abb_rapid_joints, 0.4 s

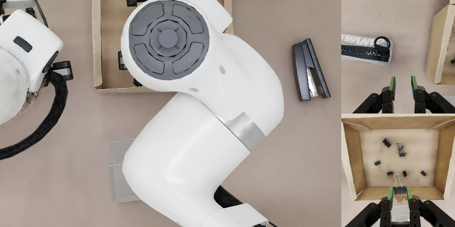R joints 38 11 4 -112 -6 128 45, 469 -7 115, 10 1 -99, 6 -100 -1, 25. L joints -34 -13 6 -139 12 134 -42, 444 194 131, 17 3 -98, 16 -99 0, 35. Camera 362 -8 805, 3 -1 -100, 0 -100 1
T_ROB_R: MoveAbsJ [38.1,10.8,4.1,-112.0,-6.2,128.1,44.6], vmax, fine, tool0;
T_ROB_R: g_MoveTo 25.4;
T_ROB_L: MoveAbsJ [-33.8,-13.3,5.6,-138.9,11.6,133.6,-42.5], vmax, fine, tool0;
T_ROB_L: g_MoveTo 35.1;

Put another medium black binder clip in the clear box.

T_ROB_R: MoveAbsJ [38.4,7.3,4.1,-116.8,-6.1,129.1,45.5], vmax, fine, tool0;
T_ROB_R: g_MoveTo 0.3;
T_ROB_L: MoveAbsJ [-33.1,-11.9,5.1,-138.3,13.8,135.9,-46.0], vmax, fine, tool0;
T_ROB_L: g_MoveTo 26.5;
